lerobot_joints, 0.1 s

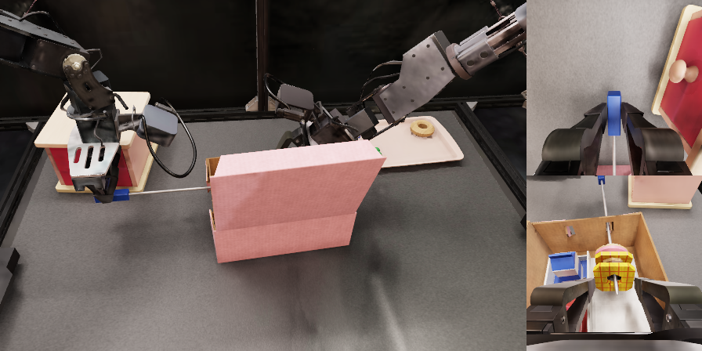R joints -28 18 30 109 18 -127, 172 3 55, 3 75 -66, 100 -5 -1, 45. L joints 35 -7 42 2 55 30, 155 252 70, 0 0 -100, 100 8 0, 14. Camera -314 55 530, 73 -6 -69, -8 -100 0
{"right_j1.pos": -27.7, "right_j2.pos": 18.3, "right_j3.pos": 30.5, "right_j4.pos": 108.5, "right_j5.pos": 17.6, "right_j6.pos": -127.2, "right_grip.pos": 72, "left_j1.pos": 34.8, "left_j2.pos": -7.4, "left_j3.pos": 41.7, "left_j4.pos": 1.8, "left_j5.pos": 55.5, "left_j6.pos": 30.2, "left_grip.pos": 22}

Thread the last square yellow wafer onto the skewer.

{"right_j1.pos": -27.7, "right_j2.pos": 18.1, "right_j3.pos": 30.4, "right_j4.pos": 108.8, "right_j5.pos": 17.7, "right_j6.pos": -127.7, "right_grip.pos": 0, "left_j1.pos": 34.8, "left_j2.pos": -7.4, "left_j3.pos": 41.7, "left_j4.pos": 1.8, "left_j5.pos": 55.5, "left_j6.pos": 30.2, "left_grip.pos": 0}
